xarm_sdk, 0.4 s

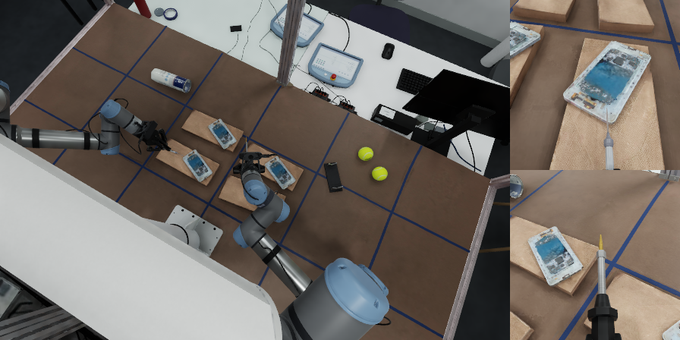R 433 -101 169, 47 36 -80, 52 -85 -8, 20. L 342 304 62, 2 -64 -77, -99 -11 7, 7. Camera 143 -292 1247, 25 13 -96, 48 -88 0
right.set_servo_cartesian([432.6, -101.1, 168.8, -174.6, -36.4, 28.5])
right.set_gripper_position(199)
left.set_servo_cartesian([341.7, 304.3, 61.7, 174.6, -39.6, -80.1])
left.set_gripper_position(67)

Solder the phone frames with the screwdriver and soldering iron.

right.set_servo_cartesian([435.5, -106.7, 168.4, -178.4, -36.2, 33.6])
right.set_gripper_position(0)
left.set_servo_cartesian([341.2, 306.2, 60.1, 178.4, -39.9, -86.9])
left.set_gripper_position(0)
